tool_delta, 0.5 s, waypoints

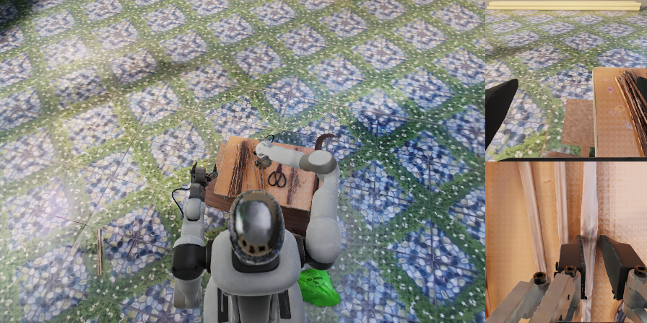R 85 1466 774, -1 99 17, 100 0 7, 18. L -218 1270 705, 10 25 96, 99 1 -11, 98. Camera 1479, -2 87 49, 100 2 0

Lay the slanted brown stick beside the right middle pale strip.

R506500459500500500499
